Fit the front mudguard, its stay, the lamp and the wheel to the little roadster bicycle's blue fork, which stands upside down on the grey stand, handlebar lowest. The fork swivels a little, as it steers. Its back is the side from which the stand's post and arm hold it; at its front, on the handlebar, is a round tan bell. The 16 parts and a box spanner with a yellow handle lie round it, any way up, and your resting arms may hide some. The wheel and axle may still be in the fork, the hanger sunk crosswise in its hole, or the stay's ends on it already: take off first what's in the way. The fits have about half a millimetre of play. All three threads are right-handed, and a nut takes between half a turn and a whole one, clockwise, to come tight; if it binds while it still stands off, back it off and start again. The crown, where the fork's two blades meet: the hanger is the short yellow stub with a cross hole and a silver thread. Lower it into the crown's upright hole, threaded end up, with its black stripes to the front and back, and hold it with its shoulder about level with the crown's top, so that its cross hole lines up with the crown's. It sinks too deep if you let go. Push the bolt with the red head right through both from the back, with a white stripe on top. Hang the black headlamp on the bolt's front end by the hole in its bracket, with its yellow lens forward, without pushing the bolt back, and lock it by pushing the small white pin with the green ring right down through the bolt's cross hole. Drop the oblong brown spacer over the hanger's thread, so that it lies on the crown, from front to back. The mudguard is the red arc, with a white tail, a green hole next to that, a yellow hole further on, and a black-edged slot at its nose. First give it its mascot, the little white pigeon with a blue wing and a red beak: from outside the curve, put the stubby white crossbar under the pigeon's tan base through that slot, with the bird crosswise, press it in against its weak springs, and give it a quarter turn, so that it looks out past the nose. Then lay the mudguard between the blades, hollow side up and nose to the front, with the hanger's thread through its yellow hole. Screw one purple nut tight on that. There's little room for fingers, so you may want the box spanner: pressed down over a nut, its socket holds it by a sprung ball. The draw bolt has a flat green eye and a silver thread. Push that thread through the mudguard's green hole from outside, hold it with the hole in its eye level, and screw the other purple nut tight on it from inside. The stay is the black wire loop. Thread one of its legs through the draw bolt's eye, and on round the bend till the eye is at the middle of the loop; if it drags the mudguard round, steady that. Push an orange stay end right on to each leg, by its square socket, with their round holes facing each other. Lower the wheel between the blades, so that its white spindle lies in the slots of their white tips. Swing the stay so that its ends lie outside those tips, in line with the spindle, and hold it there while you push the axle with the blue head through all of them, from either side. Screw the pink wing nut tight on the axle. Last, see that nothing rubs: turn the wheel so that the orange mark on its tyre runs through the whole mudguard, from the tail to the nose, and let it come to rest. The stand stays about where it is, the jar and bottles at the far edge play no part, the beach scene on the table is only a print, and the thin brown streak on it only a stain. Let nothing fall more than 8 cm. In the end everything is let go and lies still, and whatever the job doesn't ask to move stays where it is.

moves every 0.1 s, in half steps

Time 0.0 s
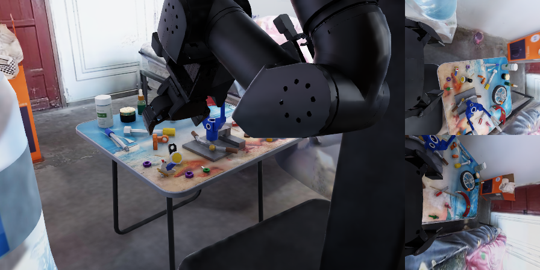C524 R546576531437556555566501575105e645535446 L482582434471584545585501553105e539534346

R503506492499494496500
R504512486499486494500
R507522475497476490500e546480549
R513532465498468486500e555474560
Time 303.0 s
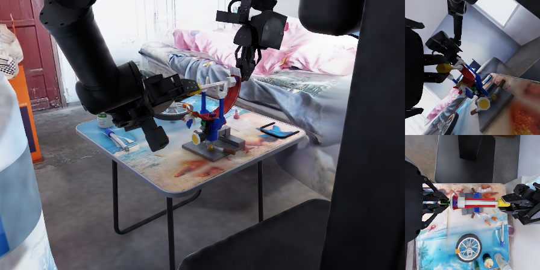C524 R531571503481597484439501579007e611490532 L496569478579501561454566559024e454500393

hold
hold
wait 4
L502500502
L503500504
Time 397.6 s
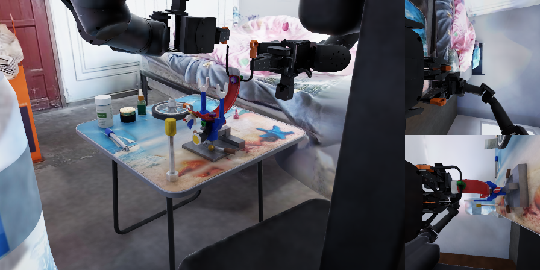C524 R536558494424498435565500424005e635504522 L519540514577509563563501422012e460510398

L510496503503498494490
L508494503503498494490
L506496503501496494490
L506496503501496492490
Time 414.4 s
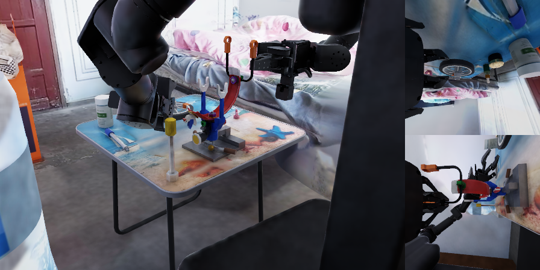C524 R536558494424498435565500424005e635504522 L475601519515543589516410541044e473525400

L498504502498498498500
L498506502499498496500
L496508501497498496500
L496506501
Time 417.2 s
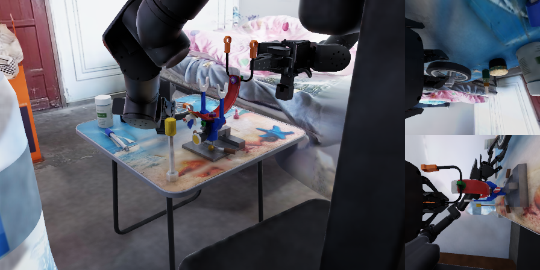C524 R536558494424498435565500424005e635504522 L474608528514547587508412546041e481526416

L501482510500500500490
L502478516500500500493
L504478519500500500492
L504478519500500500495
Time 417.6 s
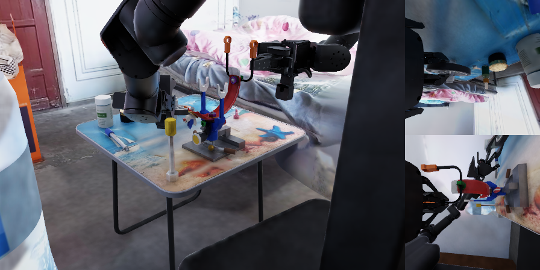C524 R536558494424498435565500424005e635504522 L475604531514547587508412546031e480525416

L504482519500500500494
L502486516
L501492510500500500491
L500498502500500500492
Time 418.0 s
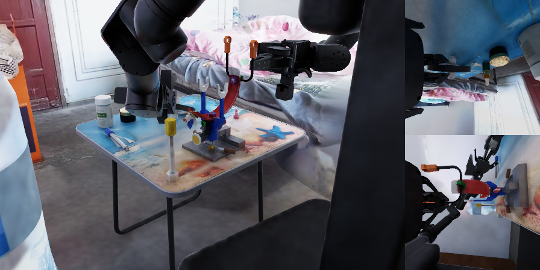C524 R536558494424498435565500424005e635504522 L475602534514547587508412546023e480525417

L498502498500500500495
hold
hold
hold
hold
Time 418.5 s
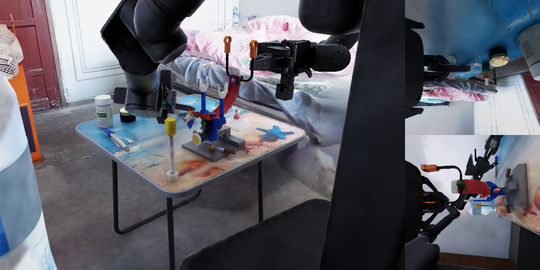C524 R536558494424498435565500424005e635504522 L475602534514547587508411546021e480525417

L500502500500500502479
L500502500500500502479
L502500500500500500483
L504500501500500500483
L504500501500500500483
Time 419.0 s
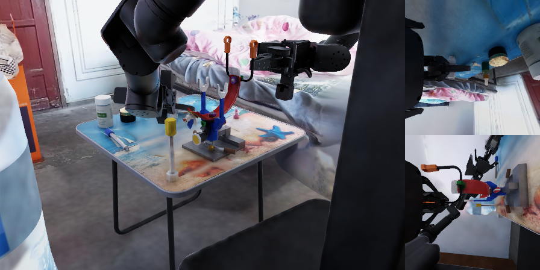C524 R536558494424498435565500424005e635504522 L475602534514547587509412546018e480525417

hold
hold
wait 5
L500488500
L500476498
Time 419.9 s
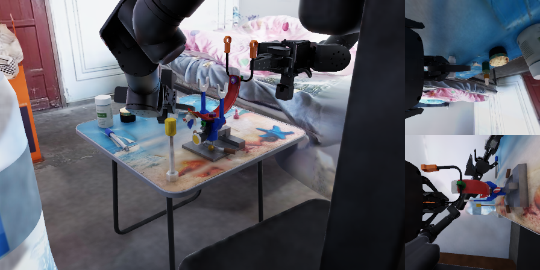C524 R536558494424498435565500424005e635504522 L475601533514547587509412547018e478524414

L502446488503506504490
L507422479507512509490
L511406463510518515490
L518402454512524518490
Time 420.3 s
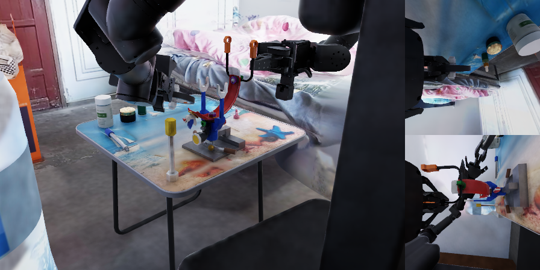C524 R536558494424498435565500424005e635504522 L475587526517546587520412542018e469521402

L519400450513526520490
L517400450513526522490
L519402448513526522490
L517402448513526522490
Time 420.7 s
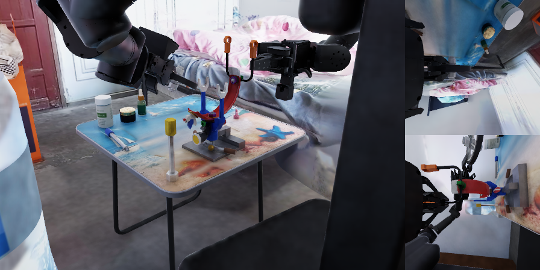C524 R536558494424498435565500424005e635504522 L477571517525543587538413532018e460513389

L517402448513526520490e463436445
L515400448513526520490e467434445
L513404445511526522490
L515406446511526522490
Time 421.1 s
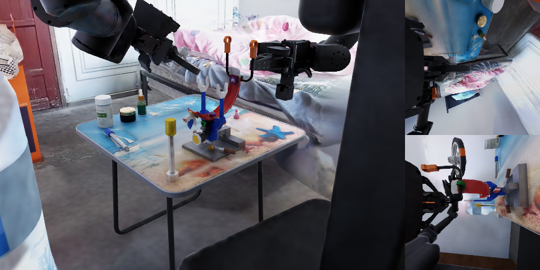C524 R536558494424498435565500424005e635504522 L480551503535540584557419515018e454499376

L511400447513524522490
L511400447513524522490
L513410449513526524490
L514418453515526524490
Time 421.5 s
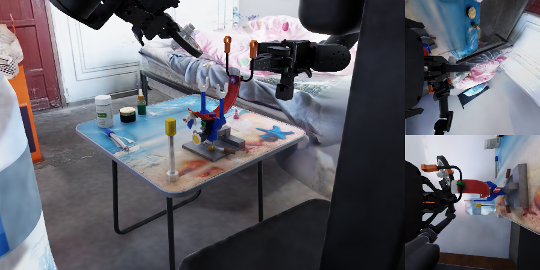C524 R536558494424498435565500424005e635504522 L482534492544540581571429497018e453489366

L515448464513524522490
L514472474511522522490
L512488483508518515490
L512498487508518515490
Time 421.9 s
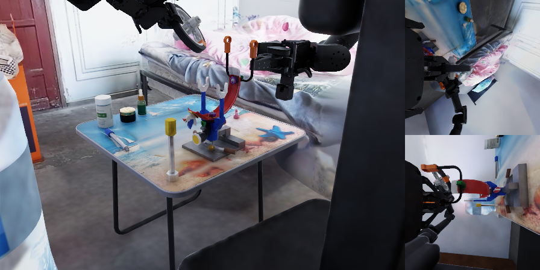C524 R536558494424498435565500424005e635504522 L485529487549541577577439483018e453485362

L516510488509520519490
L513512492508516515490
L515514494507514511490
L515522496506514513490
